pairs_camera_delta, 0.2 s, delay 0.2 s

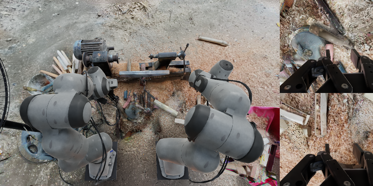R 415 -16 1091, 0 35 94, -99 -10 3, 47. L -184 57 1173, 23 55 80, -80 -37 48, 42. Camera 1245, -1 -38 -92

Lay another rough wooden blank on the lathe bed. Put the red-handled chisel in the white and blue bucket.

R: position x=+25 y=+27 z=+40 rotation rx=+0.7 ry=+0.9 rz=+0.2 grip=+1 | L: position x=+41 y=+1 z=+25 rotation rx=+1.0 ry=+1.3 rz=-2.8
